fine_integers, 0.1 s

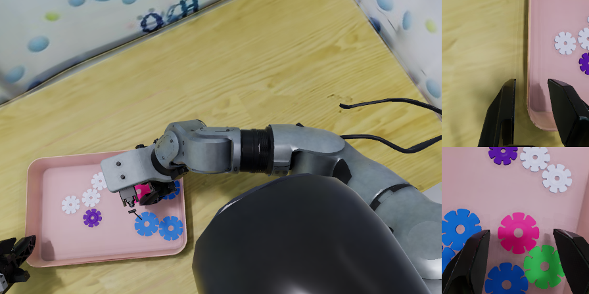R 258 125 34, 2 58 -82, 100 -5 -1, 52. L 242 322 53, 50 -32 -81, -30 -94 19, 28. Camera 87 48 713, 25 -11 -96, -39 -92 0
25844,12501,3359,-19246,-18189,-5976,5170,24160,32222,5283,27334,-3426,8181,2838

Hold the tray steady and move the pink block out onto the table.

25642,12506,2780,-19230,-18240,-5897,5078,23936,32173,4565,27301,-3343,8039,2414
